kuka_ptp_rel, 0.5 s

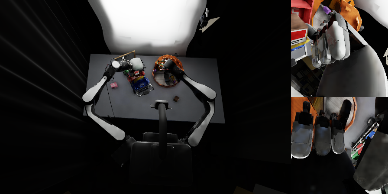R joints -2 -89 85 -25 -76 -28, 440 -110 171, -55 9 -83, -82 14 56, 43, tips 30 110 76, 33 41 82, 25 75 10, 40 75 -2, 55 74 -17. L joints 14 -68 91 108 -42 -26, 507 143 145, -43 -28 -86, 53 -85 1, 35, tips 34 -104 70, 35 -43 73, 16 -73 11, 30 -72 -4, 44 -72 -18. Camera -34 59 1192, 31 0 -95, 5 -100 2

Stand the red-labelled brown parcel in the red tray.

R: PTP_REL {A1 -0.01, A2 0.02, A3 0.10, A4 -0.03, A5 0.10, A6 -0.16}
R: GRIP(49.4)
L: PTP_REL {A1 3.31, A2 -2.88, A3 4.79, A4 -5.63, A5 -2.24, A6 3.54}
L: GRIP(16.8)
